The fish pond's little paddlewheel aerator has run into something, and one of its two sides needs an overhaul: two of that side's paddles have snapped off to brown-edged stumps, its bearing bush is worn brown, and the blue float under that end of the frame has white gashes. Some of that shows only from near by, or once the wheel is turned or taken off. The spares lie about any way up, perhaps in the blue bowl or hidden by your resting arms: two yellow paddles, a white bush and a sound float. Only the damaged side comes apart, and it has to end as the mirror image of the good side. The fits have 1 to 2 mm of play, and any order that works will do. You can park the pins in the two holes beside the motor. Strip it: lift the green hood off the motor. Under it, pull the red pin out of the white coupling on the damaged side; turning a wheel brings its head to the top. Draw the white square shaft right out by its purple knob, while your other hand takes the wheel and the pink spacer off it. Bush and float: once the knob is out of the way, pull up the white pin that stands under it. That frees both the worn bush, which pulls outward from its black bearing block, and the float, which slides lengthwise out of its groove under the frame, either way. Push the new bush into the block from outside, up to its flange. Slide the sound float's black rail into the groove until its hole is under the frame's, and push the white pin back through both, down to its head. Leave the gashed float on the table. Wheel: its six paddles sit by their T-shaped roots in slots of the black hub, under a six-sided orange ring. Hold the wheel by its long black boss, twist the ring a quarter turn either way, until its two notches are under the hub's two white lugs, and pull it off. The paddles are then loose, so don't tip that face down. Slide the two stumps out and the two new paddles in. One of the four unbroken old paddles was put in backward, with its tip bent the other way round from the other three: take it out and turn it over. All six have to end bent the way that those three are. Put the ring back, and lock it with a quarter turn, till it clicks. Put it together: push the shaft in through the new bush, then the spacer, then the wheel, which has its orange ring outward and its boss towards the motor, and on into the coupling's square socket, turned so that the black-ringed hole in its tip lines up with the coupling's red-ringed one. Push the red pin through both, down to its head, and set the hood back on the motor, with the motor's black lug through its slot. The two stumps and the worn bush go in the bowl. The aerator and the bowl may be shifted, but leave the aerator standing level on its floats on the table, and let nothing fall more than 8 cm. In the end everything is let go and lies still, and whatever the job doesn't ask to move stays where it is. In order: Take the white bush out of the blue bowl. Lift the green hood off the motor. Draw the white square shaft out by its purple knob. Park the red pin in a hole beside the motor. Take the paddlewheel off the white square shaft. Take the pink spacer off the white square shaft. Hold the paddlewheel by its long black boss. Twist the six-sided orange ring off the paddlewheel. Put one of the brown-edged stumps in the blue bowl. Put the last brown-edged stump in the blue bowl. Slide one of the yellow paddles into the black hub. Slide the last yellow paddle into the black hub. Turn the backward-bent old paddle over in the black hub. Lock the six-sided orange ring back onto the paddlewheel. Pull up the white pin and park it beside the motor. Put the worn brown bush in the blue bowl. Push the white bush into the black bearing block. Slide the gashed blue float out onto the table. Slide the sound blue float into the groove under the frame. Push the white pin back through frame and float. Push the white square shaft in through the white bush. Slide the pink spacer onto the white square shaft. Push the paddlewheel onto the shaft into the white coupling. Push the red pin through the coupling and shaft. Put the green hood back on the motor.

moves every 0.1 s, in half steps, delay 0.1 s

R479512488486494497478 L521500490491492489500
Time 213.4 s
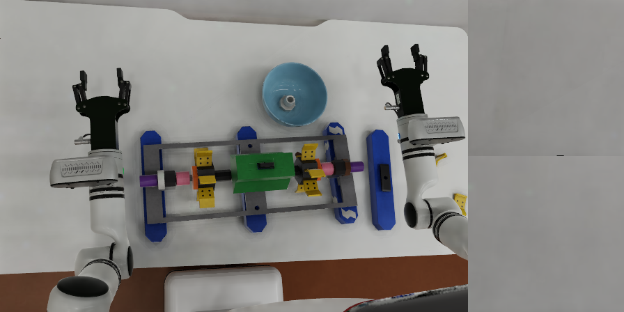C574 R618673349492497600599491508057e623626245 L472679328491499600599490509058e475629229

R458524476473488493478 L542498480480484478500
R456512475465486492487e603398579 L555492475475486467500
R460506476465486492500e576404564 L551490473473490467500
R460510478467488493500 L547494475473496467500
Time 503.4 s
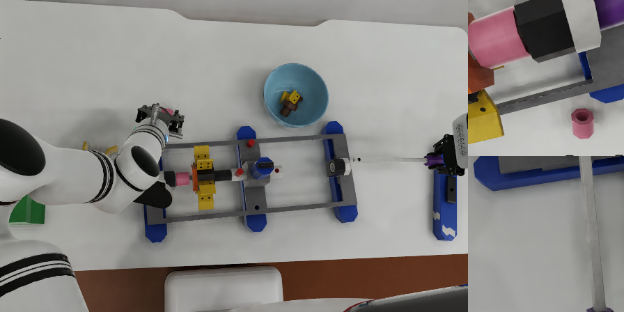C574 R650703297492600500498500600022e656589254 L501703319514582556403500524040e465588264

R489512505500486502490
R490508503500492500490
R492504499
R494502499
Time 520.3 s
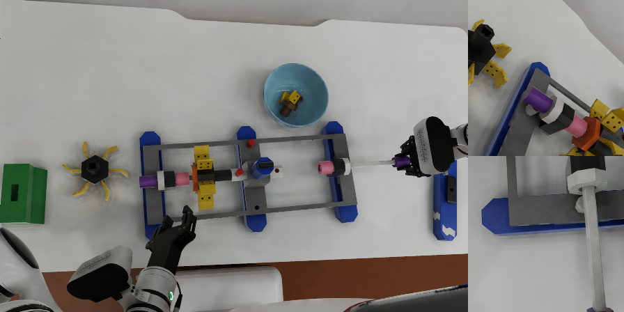C574 R631705296492600500491499600022e653588257 L507687264520568570576444533039e458613242

L454510493502504522500
L454512497510506519500
L440516500520510522500
L432522501523512527500
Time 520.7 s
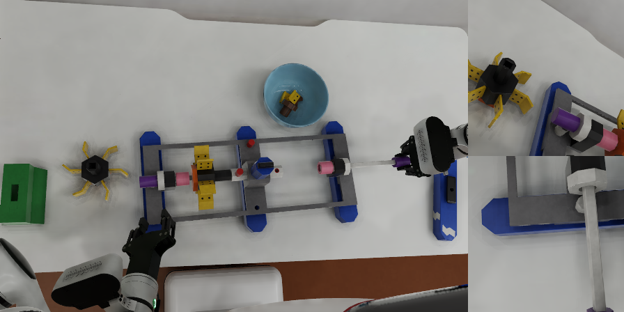C574 R631705296492600500491499600022e653588257 L494690263511565575587458524039e457615238

L435522503523512529500
L437528510521510530500
L438534514521510530500
L465522508512506517500
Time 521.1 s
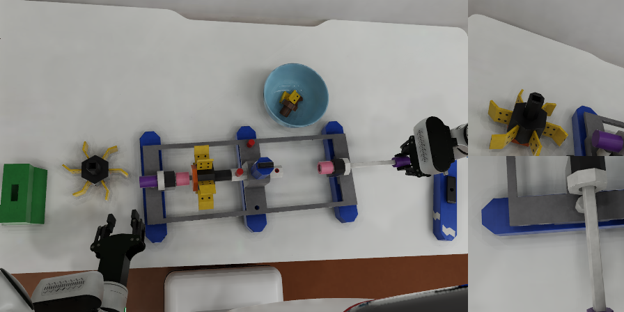C574 R631705296492600500491499600022e653588257 L482694265505555583595472513039e457618232

L473524511508504517500
L470530519508504521500
L468530519510504521500
L483518510505502511500
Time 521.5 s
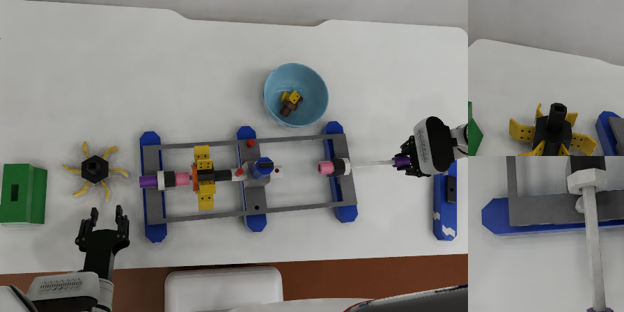C574 R631705296492600500491499600022e653588257 L474699268501549587599486507039e458621228

L487516507503500508500
L485516511505502511500
L485518511505502511500
L487514509503502508500
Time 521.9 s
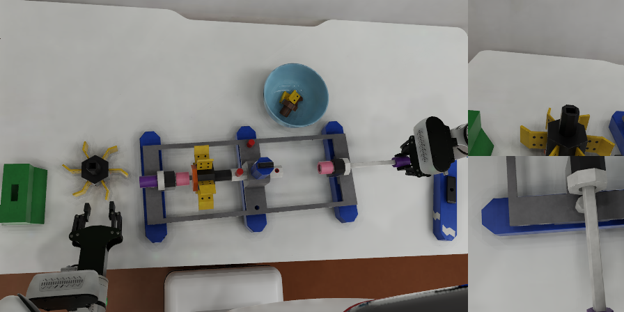C574 R631705296492600500491499600022e653588257 L471702270498546589600493506039e460624225

L491512505503500506500
L491510505504500504500
L491512505502500504500
L491510507501502506500
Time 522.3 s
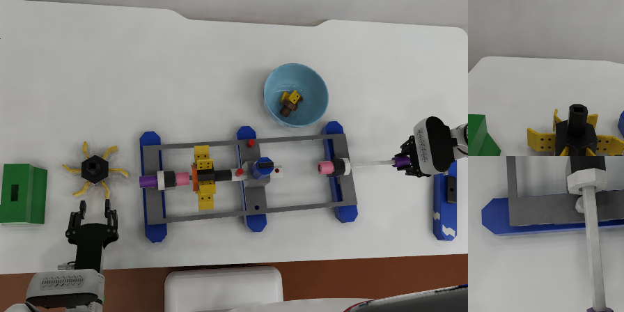C574 R631705296492600500491499600022e653588257 L469704271497543590600497505039e462625223

L493510505501500506500
L496506502
hold
hold
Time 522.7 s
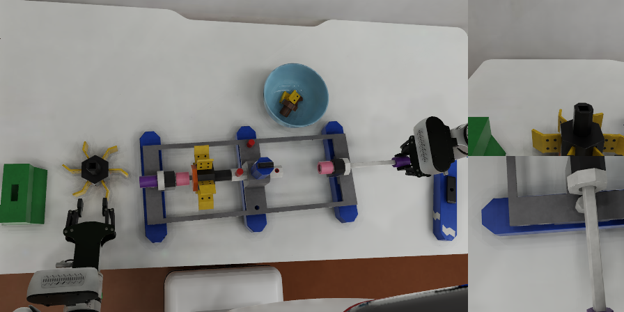C574 R631705296492600500491499600022e653588257 L467706272496542590600501504039e462626223

hold
L499496530
L498494554
L497488564
L498492540
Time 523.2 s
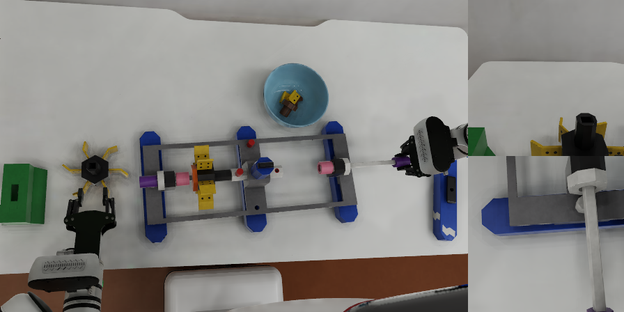C574 R631705296492600500491499600022e653588257 L467705279495543590600500505039e462624227

L497500532
L497506530
L499504532
L499504526
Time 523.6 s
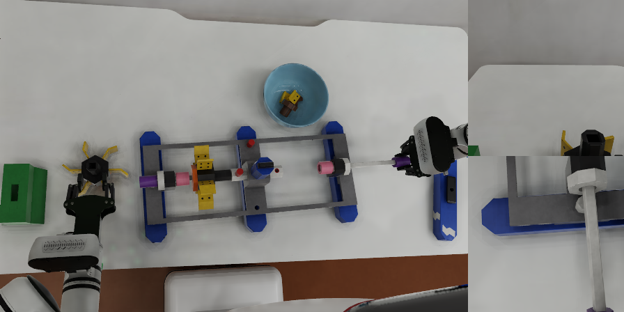C574 R631705296492600500491499600022e653588257 L467705285495543590600501505039e462623231

L500504520
L500504516
L503504514
L502504516
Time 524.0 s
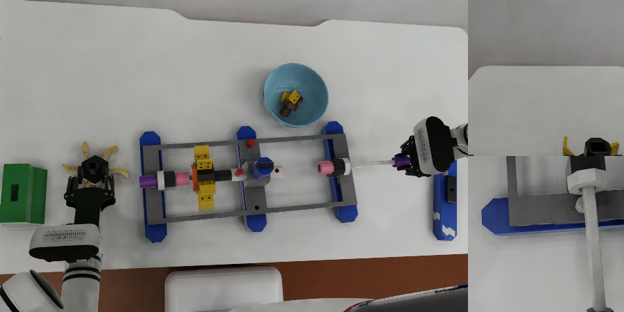C574 R631705296492600500491499600022e653588257 L466706289495543590600501505039e463623232

L502504516
L501504512
L501502506
hold
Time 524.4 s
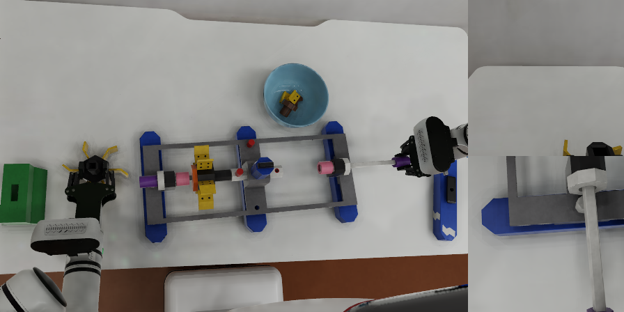C574 R631705296492600500491499600022e653588257 L466707291496543590600501505039e464623233

L502500502500502498461
L502500502500502498461
L500500502500502500475
L500500500500500500479
